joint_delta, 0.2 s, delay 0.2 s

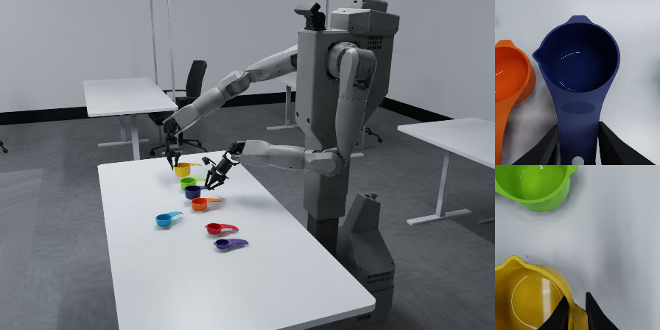R joints -62 -40 90 45 -26 7 62, 694 -304 66, 1 49 -87, 100 -3 0, 14. L joints 9 5 -37 -87 44 37 -53, 585 -26 63, 67 5 -74, 5 -100 -2, 33. Torso joints -231. Base. Camera 1010 1867 873, -29 -89 -34, -95 31 0

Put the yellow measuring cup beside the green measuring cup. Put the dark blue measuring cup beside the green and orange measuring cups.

R504511500479500512498486 L492486500514482499517489 B500500501
